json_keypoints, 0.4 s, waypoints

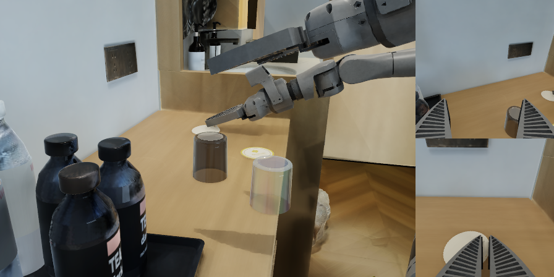R 635 -124 21, 85 30 -42, 34 -94 1, 10. L 337 256 254, 93 -1 -38, -2 -100 -1, 119. Camera 93 707 316, 52 -79 -33, -83 -56 0
{"right": {"points": [532.4, -160.9, 71.7, 629.9, -110.3, 21.1, 640.1, -138.5, 21.3]}, "left": {"points": [226.1, 257.6, 298.6, 336.2, 186.7, 252.6, 338.5, 325.9, 254.5]}}

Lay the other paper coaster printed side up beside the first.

{"right": {"points": [459.8, -167.9, 152.6, 559.9, -122.3, 103.7, 568.4, -139.7, 108.9]}}
